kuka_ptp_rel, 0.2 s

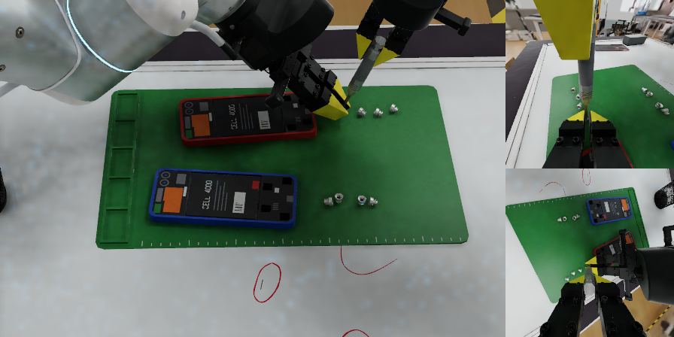R joints -108 46 -27 85 -49 46 -53, 848 -120 116, 4 32 -95, 36 88 31, 14. L joints 71 20 58 67 17 47 15, 853 -90 38, -18 -67 -72, -96 27 -1, 8. Camera -4 29 846, 68 -1 -73, -2 -100 0

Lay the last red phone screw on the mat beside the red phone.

R: PTP_REL {A1 -0.69, A2 0.93, A3 1.04, A4 0.52, A5 0.04, A6 -0.83, A7 -0.06}
R: GRIP(0.0)
L: PTP_REL {A1 -0.07, A2 0.00, A3 0.13, A4 0.12, A5 -0.03, A6 0.12, A7 0.02}
L: GRIP(0.0)
